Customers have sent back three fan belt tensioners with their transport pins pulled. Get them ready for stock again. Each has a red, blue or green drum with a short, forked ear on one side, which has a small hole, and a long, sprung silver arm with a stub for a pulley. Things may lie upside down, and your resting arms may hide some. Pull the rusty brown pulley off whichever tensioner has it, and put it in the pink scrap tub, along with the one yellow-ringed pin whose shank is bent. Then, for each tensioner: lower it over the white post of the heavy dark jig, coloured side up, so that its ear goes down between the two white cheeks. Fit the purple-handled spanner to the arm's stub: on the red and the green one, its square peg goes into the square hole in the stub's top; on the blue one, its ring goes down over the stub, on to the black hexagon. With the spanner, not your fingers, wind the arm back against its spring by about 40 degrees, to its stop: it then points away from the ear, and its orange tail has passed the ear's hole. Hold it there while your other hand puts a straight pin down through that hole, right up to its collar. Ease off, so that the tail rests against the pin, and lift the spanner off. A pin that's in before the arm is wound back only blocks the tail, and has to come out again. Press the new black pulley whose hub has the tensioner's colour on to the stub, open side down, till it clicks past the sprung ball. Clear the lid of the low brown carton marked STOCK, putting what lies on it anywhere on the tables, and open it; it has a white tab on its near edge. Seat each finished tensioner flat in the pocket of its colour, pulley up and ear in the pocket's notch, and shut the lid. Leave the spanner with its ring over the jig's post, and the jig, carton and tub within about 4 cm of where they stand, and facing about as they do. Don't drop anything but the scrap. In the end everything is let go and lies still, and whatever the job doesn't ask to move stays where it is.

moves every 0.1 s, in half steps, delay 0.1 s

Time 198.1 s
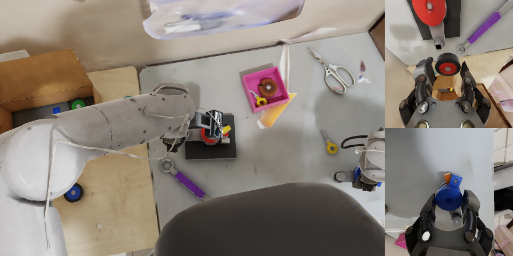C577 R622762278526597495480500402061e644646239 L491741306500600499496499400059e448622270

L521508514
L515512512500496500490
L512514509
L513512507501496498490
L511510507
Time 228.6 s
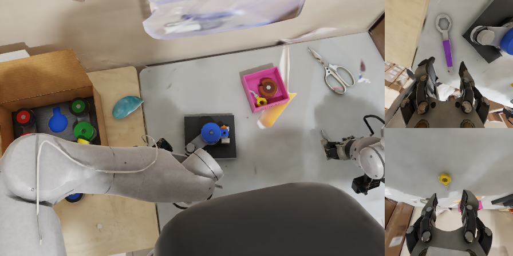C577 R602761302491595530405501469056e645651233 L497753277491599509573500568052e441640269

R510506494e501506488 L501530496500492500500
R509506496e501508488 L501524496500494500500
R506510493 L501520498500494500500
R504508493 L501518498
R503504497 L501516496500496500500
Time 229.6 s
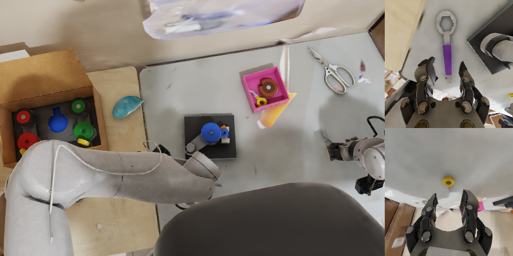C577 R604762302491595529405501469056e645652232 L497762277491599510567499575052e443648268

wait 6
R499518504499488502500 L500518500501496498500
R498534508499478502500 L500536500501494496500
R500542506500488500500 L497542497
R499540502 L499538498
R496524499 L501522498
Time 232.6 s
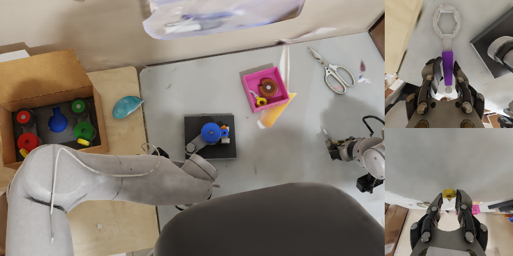C577 R604766302487595528408500460030e644655232 L497766277492599510565498576023e443651266

R504498501 L501498502
hold
hold
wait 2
R472488505507496504490 L501490502500504500490
R442476508515490506490 L503480503500506500490
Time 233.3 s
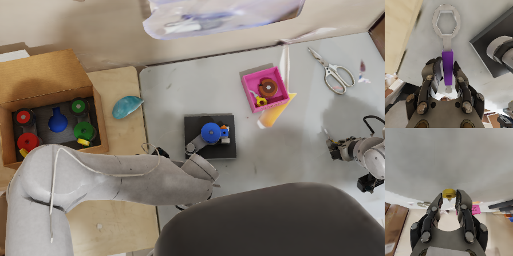C577 R604766303487595529409500459030e644655231 L497766277492599510565498576023e442651267

R433474505517486506490 L505474505502508501490
R433474503519486507490 L503472505502508501490
R434476501519488507490 L503472503500508500490
R434476499519488507490 L503474505501508498490
R432476501519488505490 L503474505501506498490
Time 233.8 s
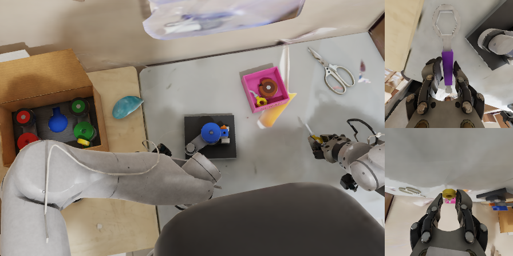C577 R588758305478587544413503450030e644655231 L497760277493599510570498571023e442646268

R427476502521488507490 L503474505502508501490
R425476501520488509490 L505474505502508501490
R430478500521490506490 L503476503500508500490
R427476502521490506490 L503476505501508498490
R425476501521488507490 L503478505502508499490
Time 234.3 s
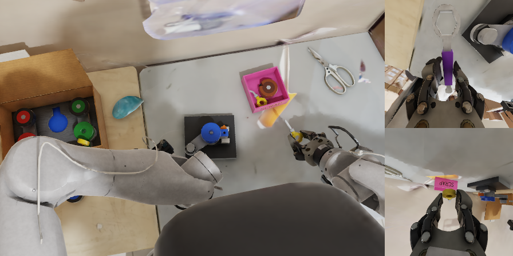C577 R571751307470576558418510443030e643658230 L498754277494599511575497566023e441642268

R457486499526462478490e493520496 L505474505502508501490
R483498495532436448490e498506501 L505470503502510501490
R499502498535430439490 L507468506502512499490
R500502500535428437490 L505470505501512498490
R503500503536428435490 L505474505502514501490
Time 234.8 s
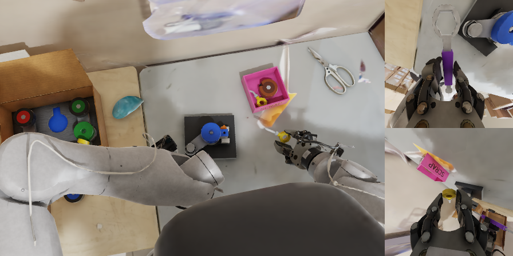C577 R563749305465570562463550422030e642661231 L499747278495599513581496558023e440637269

R503498505537428437490 L505478505502518501490e513462505
R503498505537428437490 L507482504502520499490e517458506
R503500503537430437490 L502482507504518501490
R501500502537430437490 L501490502502518501490
R501500502535428437490 L503498503502520501490
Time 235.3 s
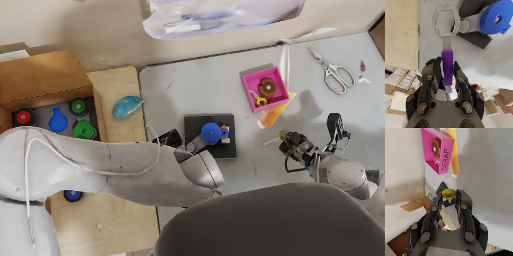C577 R565750305464570562550570450030e642659234 L501742279498599515589495545023e442629270

R501498502537428437490 L501502502502520501490e524472504
R501498504537430437490 L503500503502518501490e530466506
R499500502535430437490 L500498506505520503490
R499498504537428437490 L501500504503520503490
R473486507532456465490 L502502499501518502490
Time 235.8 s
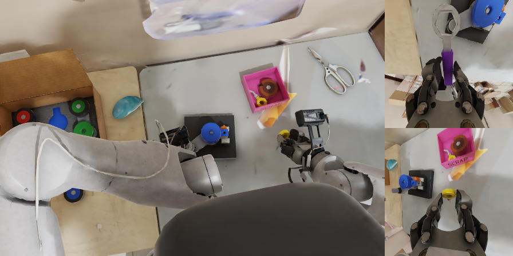C577 R566751306464570561593529522030e642658236 L502742280501598517596494528023e445624270

R446474509526484496490 L501500502502514501490e522478502
R435474504521492507490e486536496 L500500500502512501490e525476500
R435478502519492505490e483540495 L497502503503508503490
R433478503522492504490 L498508501
R437478502519494505490 L499508502500502500490
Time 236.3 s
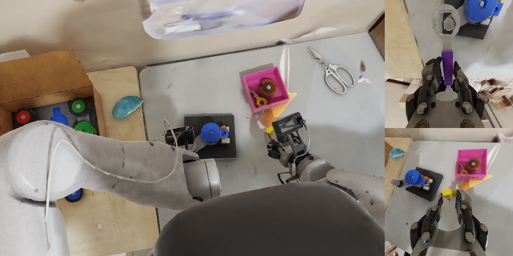C577 R555745308459558570590514541030e639664237 L502742280502598519598495518023e449621271

R437478502519494505490 L500510500500504500490
R433476503522492504490 L501510498e518496501
R437480502520494503490 L501510498e518494501
R445480506518496503490 L497506503499502502490
R449480505516496502490 L497506503499502502490
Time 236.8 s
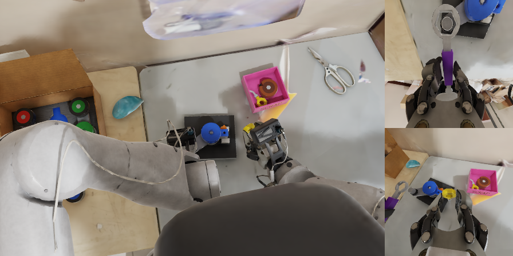C577 R540739309453543577587508548030e633672239 L503744280502598519599494516023e451621271

R455482505514496502490 L499506504502502501490
R464486505512496501490 L499506502
R470488505510498501490e483522495 L499506498
R476496504508498502490e484522492 L498504499500502500490
R481506501504500501490 L500506500
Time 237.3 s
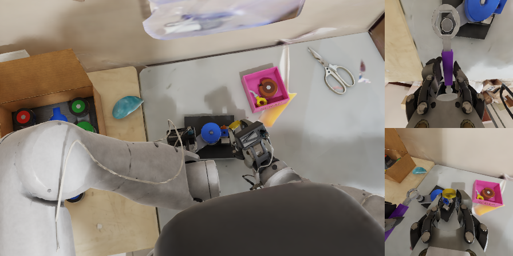C577 R530735311451534580586503551030e629678240 L502745281503598519599494515023e452622271

R485508502504500499490 L500506500
R483504502504498501490 L500506500500502500490
R485504502506498502490 L501506498
R483504502506498500490 L499506498
R488504499 L498504499
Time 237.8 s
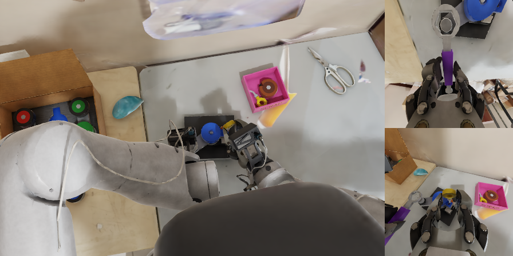C577 R527736311450531581585502552030e626681240 L503746281503598519599494514023e452622271

R494502500
Re496508493
Re496508491
hold
hold
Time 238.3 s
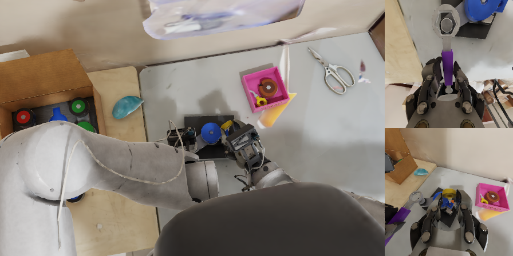C577 R526737311450530581585501553030e625683239 L502746281503598519599494514023e452622271

hold
hold
hold
hold
hold
hold
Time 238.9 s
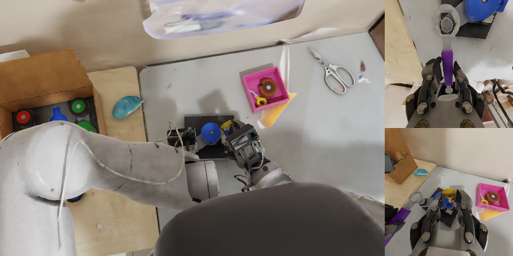C577 R526737311450530581585501553030e625683239 L502747281503598519599494514023e452623271

L501508498500502500490
L501518496500504500490
L499522496
L499522496499504502490
L499520498
L499520496
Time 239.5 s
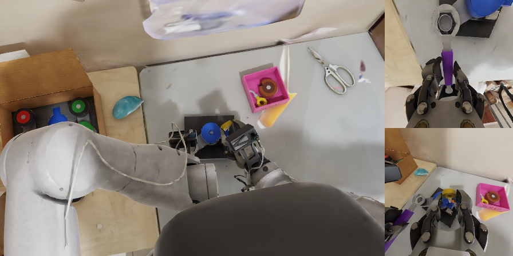C577 R526737311450530581585501553030e625683239 L502751280503598519599495511023e454625271

L499518498
L501516498
L501512498
L501510498
L500510500
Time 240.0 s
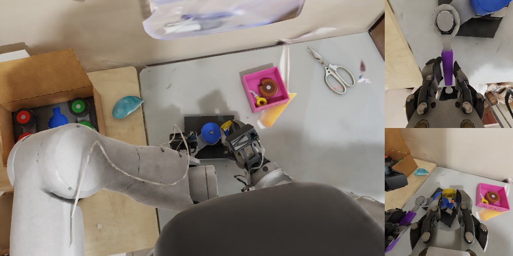C577 R526737311450530581585501553030e625683239 L502755280503598519599495510023e455628271

L499510502
L499510502
L500506500
Le492508500
Le492506500
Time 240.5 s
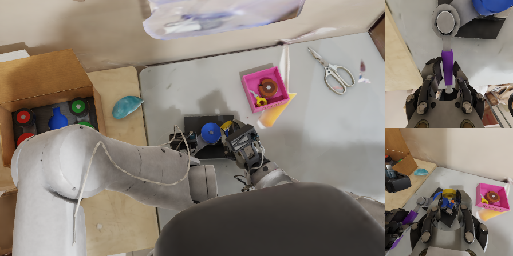C577 R526737311450530581585501553030e625683239 L502757280503598519599495510023e455630271

hold
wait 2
L500502500
L500504500
L485502509500514500490
L471500515500530500490
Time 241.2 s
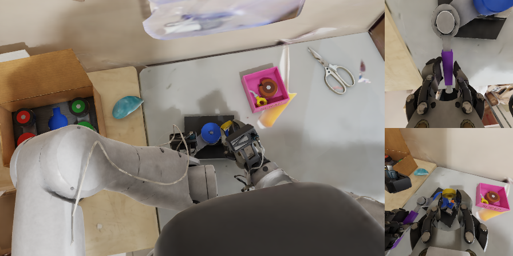C577 R526737311450530581585501553030e625683239 L502757280503598519600495508023e455630271

L463498523502534501490
L462498527502534501490
L463498530502534501490
L465498532502536501490
L468498535502536501490e492484498
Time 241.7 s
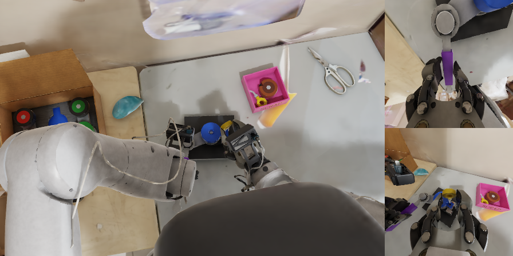C577 R526737311450530581585501553030e625683239 L494757285510598516597494478023e454625271

L470496538501536502490e490488497
L483498525502520501490
L488498524502516501490
L484498529502522501490
L484498529502522501490
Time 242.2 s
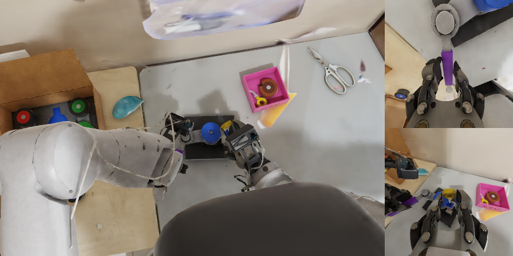C577 R526737311450530581585501553030e624683239 L488757291513598513589494456023e453622271

L493498521502512501490
L493498519502510501490
L493498521502512499490
L494498521504514501490
L494498521504512501490
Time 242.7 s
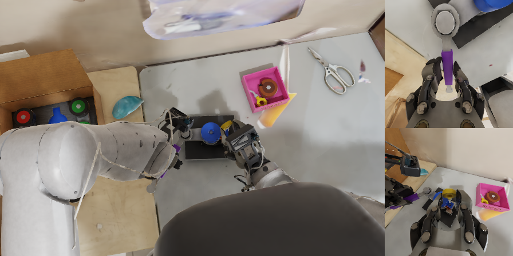C577 R526737311450530581585501553030e624683239 L486757295515598511583494445023e453622271

L494496521502512501490
L495496519502512501490
L498498516502508501490
L499498512
L502498509
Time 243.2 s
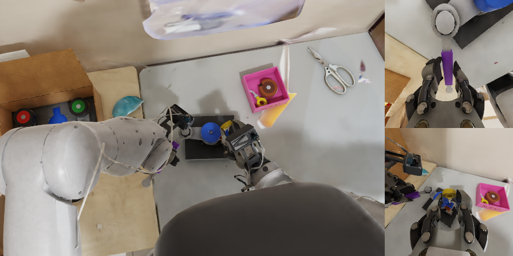C577 R526737311450530581585501553030e624683239 L485757297515598510579494438023e454622271

L502498509
L502498509
L502498509
L502498509
L502498509
R500506500 L502498509
R501512498 L502498509
R501510498 L502498509
R501512498 L502498509
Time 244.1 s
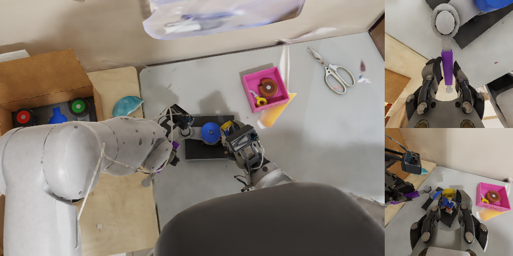C577 R526738311450530581585501553030e624683239 L485757297515598510578494438023e454622271

R501514498 L502498509
R501512498 L502498509
R501512498 L502498509
R501514498 L502498509
R501514498e495510488 L502498509
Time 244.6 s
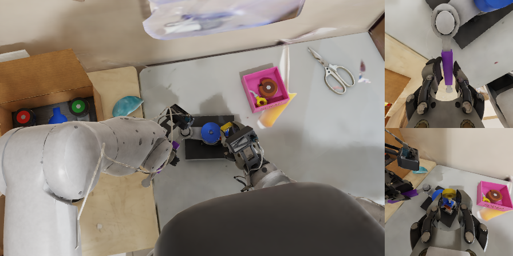C577 R526741311450530581585501553030e623685238 L485757297515598510578494438023e454622271

R498512499e493510486 L502498509
R500514500 L502498509
R500512500 L502498509
R500512500 L502498509
R500512500 L502498509
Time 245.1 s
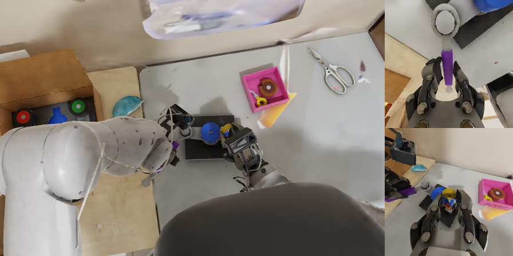C577 R526744311450530581585501553030e622686236 L485757297515598510578494438023e454622271

R500512500 L502498509
R500512500 L502498509
R500514500 L502498509
R501512498 L502498509
R501512498 L502498509
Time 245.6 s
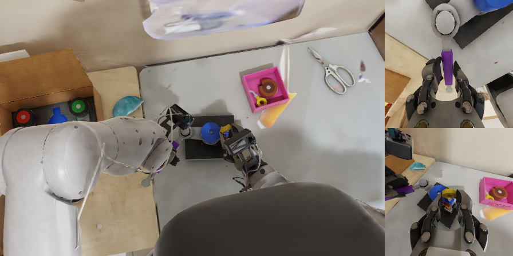C577 R526747311450530581585501553030e621688236 L485757297515598510578494438023e454622271

R500512500 L502498509
R500512500 L502498509
R500506500 L502498509
L502498509
R500500500 L502498509
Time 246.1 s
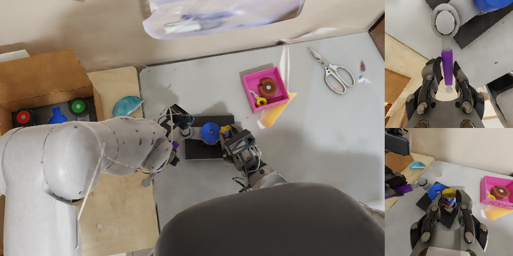C577 R526749311450530581585501553030e620688236 L485757297515598510578494438023e454622271

L502498509
L502498509
L502498509
R500500500500500500522 L506498500502490499490
R500500500500500500522 L511498488502480499490
R500500500500500500518 L514496485502478499490
L514496485502478501490
R515490475 L508480492502486501490
R529482452 L503466495
